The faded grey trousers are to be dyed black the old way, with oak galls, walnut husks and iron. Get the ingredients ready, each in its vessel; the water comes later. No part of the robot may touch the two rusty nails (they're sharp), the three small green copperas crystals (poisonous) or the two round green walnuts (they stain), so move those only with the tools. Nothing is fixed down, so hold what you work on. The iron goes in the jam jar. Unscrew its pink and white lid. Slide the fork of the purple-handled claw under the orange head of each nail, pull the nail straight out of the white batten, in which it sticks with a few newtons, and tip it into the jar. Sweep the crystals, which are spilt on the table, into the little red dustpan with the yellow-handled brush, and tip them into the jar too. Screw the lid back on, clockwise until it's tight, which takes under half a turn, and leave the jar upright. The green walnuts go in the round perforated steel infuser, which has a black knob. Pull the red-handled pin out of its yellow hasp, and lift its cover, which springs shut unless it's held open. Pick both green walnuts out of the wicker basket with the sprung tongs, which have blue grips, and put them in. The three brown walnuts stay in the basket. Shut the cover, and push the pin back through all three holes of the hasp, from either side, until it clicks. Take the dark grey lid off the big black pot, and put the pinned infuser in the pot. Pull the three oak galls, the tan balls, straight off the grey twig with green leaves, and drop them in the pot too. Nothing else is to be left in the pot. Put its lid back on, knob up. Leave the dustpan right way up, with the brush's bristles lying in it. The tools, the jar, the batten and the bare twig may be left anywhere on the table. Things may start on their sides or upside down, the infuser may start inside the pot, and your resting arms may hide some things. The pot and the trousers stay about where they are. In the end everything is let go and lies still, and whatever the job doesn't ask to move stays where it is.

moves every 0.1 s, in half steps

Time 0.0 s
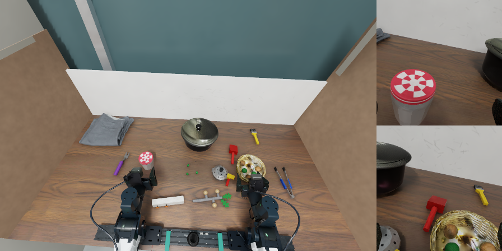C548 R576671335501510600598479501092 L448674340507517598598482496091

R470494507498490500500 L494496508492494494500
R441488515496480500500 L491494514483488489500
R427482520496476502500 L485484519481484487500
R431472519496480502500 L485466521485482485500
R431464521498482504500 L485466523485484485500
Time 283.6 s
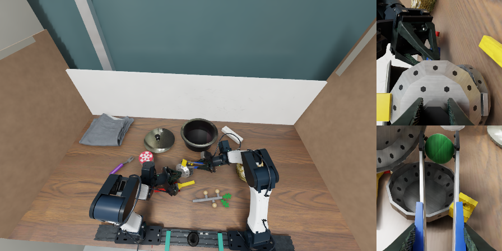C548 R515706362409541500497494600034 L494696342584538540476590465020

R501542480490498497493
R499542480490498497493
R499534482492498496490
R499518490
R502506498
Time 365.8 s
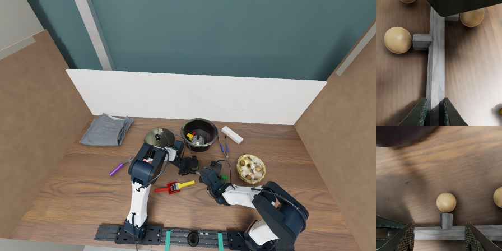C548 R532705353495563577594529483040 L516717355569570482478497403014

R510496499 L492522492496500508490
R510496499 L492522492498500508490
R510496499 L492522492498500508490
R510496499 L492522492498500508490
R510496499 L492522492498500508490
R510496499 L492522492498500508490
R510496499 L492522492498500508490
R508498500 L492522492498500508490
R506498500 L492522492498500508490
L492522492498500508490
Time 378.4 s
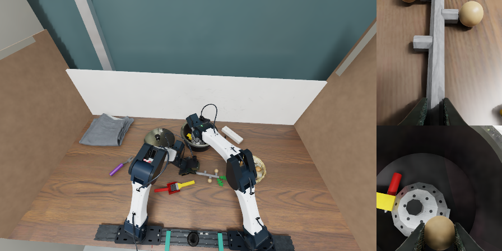C548 R528684402523577559594496467023 L516717355569570482478496402013

L492520492498500508490
R500502498500500500520 L490520493498500508490
R500502498500500500520 L490520493498500508490
R500502498500500500514 L490520493498500508490
L490520493498500508490
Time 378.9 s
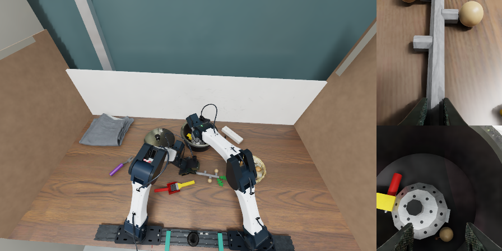C548 R528684402523577559594497467041 L516717355569570482478496402013

L490520493498500508490
L490520493498500508490
R499476488498498502500 L490524493498500508490
R499446476500496504500 L490528491498500508490
R496418470502494508500 L488532491498500508490
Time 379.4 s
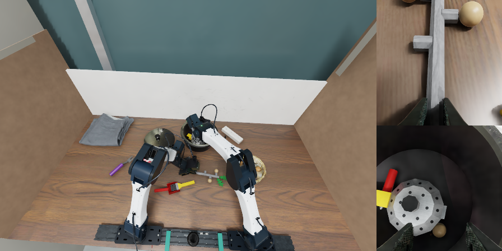C548 R529684400525579557594494467042 L516717355569570482478497402013

R491406476506494510500 L488532491498500508490
R490388468509494512500 L487532489498500508490
R492382462507492512500 L488532491499500510490
R494380454505492512500 L488532491497500510490
R488392465507492514500 L487532489497500510490
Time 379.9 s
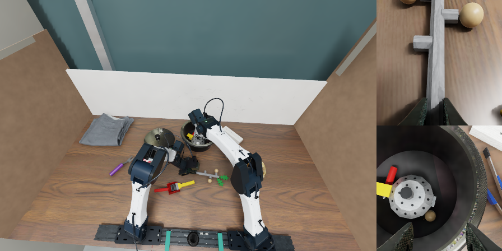C548 R531671395523580556595495468042 L516717355570569482478497402013

R489418446505492512500 L488532491497500510490
R494444424500492508500 L488532491497500510490
R501464402494490506500 L488532491497500510490
R498474424494492506500 L488532491497500510490
R500488426494494508500 L488532491497500510490
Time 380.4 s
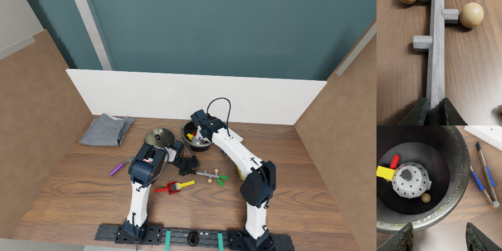C548 R532663383520580556596496472042 L516717355570569482478497402013

R502506418494494508500 L488532491497500510490
R500510414496494508500 L488532491497500510490
R498506416499496510500 L488532491497500510490
R500512416499496510500 L488532491497500510490
R502520412499496510500 L488532491499500510490
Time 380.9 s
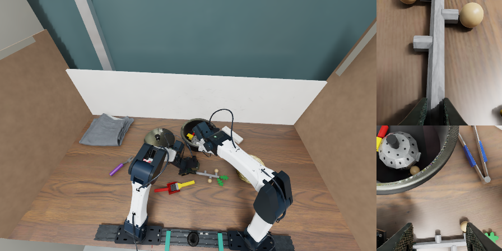C548 R535669367518582554597495476042 L516717355570569482478497402013

R502528412497496510500 L488532491497500510490
R502530414497496510500 L488532491497500512490
R502532418497496510500 L488532491497500512490
R502544428496498508500 L488532491497500512490
R501556440498498508500 L488532491497500510490
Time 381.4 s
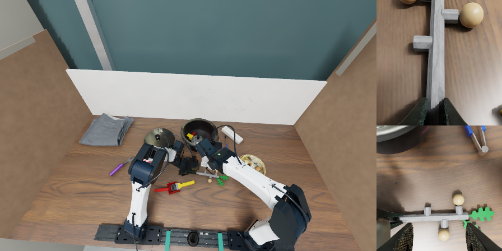C548 R536678353515584553598495479042 L516717355570569482478497402013

R503564446498498506500 L488532491499500510490
R505568448496500506500 L488532491497500512490
R504566454498500506500 L488532491497500512490
R502560460 L488532491497500512490
R500542466 L488532491497500510490
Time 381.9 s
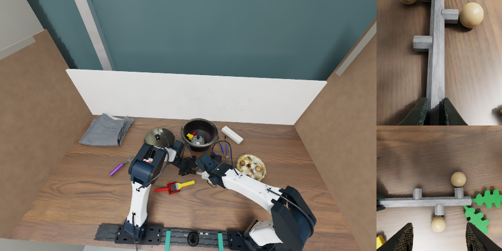C548 R538694345514585551598495480042 L516717355570569482478497402013

R499532472498500504500 L488532491497500510490
R497526478 L488532491497500512490
R497528480 L488532491497500512490
R497528480 L488532491497500512490
R497524482498500502500 L488532491499500510490
